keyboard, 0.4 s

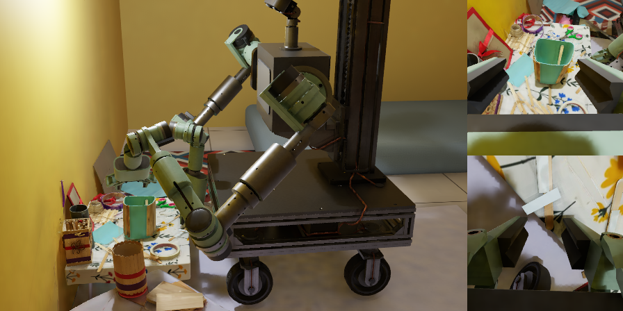R -152 854 1664, -12 99 9, -80 -15 58, 37. L -310 649 1517, -19 65 74, 97 1 24, 68. Base. Head 0 58. Camera 876, 0 34 94, 100 0 0

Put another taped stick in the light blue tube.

R> d3 f7 s3 z2 L> z2
